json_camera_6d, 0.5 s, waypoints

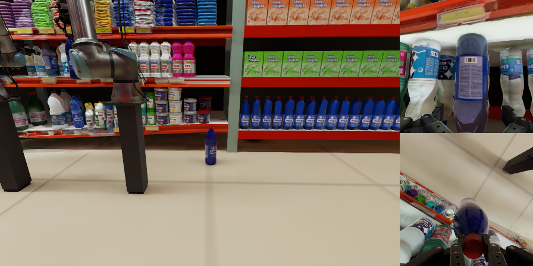R -831 -624 1276, -7 91 41, -86 15 -48, 30. L -1157 -556 1406, 33 -12 94, -94 -9 32, 87. Camera 644, 0 -95 -30
{"right": {"position": [-0.831, -0.624, 1.276], "rotation": [0.503, 0.383, -0.775, -0.862, 0.153, -0.484], "gripper": 0.030}, "left": {"position": [-1.157, -0.556, 1.406], "rotation": [-0.050, 0.989, 0.142, -0.944, -0.093, 0.316], "gripper": 0.087}}

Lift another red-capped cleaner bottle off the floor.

{"right": {"position": [-0.844, -0.626, 1.272], "rotation": [0.514, 0.383, -0.768, -0.855, 0.152, -0.496], "gripper": 0.000}, "left": {"position": [-1.157, -0.556, 1.406], "rotation": [-0.050, 0.989, 0.142, -0.944, -0.093, 0.316], "gripper": 0.088}}
